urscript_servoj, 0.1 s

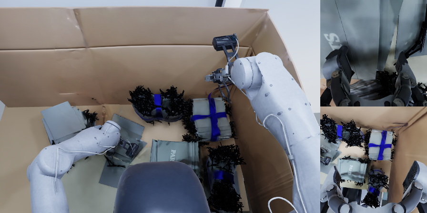R joints -103 71 113 -76 63 8 56, 557 -239 546, 55 7 -83, 16 -99 2, 120. L joints -5 -69 44 -66 55 -44 -14, 469 216 21, 3 3 -100, -90 44 -1, 81. Camera 78 -6 1226, 47 -1 -88, -3 -100 0
servoj([-1.7946, 1.2414, 1.9664, -1.3325, 1.1027, 0.1428, 0.9702]) # right
rq_move(2) # right
servoj([-0.0864, -1.2075, 0.7599, -1.1466, 0.9550, -0.7756, -0.2442]) # left
rq_move(84) # left

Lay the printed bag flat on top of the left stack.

rq_move(0) # right
servoj([-0.0996, -1.2163, 0.7844, -1.1477, 0.9456, -0.7701, -0.2374]) # left
rq_move(86) # left
